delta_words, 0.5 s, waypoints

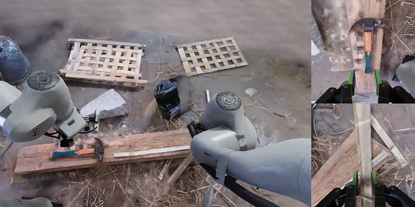R 188 836 274, -1 100 1, 79 2 -62, 28. L -310 751 256, -13 99 -7, 10 -6 -99, 39. Camera 950, 0 88 47, 100 0 0

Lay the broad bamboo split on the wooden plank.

R left 148 down 8 away 22 tipnear 4 cw 40 tipright 2 close 28 L open 1
